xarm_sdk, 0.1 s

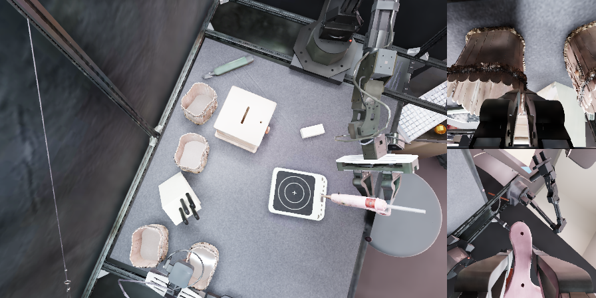R -178 26 306, -52 78 -33, -62 -8 78, 22. L 180 323 79, -3 -58 -82, 100 -6 0, 2. Camera 135 148 914, 7 -20 -98, -94 -35 0
right.set_servo_cartesian([-177.8, 25.7, 305.8, 113.0, 32.0, -133.6])
right.set_gripper_position(352)
left.set_servo_cartesian([180.2, 322.6, 79.4, 179.7, 35.4, 86.6])
left.set_gripper_position(38)

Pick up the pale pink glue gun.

right.set_servo_cartesian([-177.8, 25.7, 305.7, 113.1, 32.0, -133.6])
right.set_gripper_position(0)
left.set_servo_cartesian([179.4, 322.3, 78.2, 180.2, 35.4, 86.7])
left.set_gripper_position(0)
